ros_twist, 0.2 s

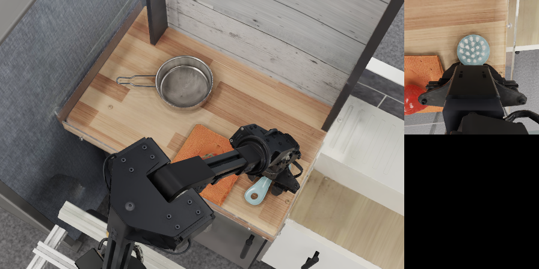R 267 -100 14, 1 -2 -100, -7 -100 2, 32. Camera 3 -136 863, 31 18 -93, 51 -86 0

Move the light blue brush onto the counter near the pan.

twist: {linear: {x: 0.000, y: 0.002, z: -0.008}, angular: {x: 0.00, y: -0.04, z: 0.03}}
gripper: {position: 0.000}
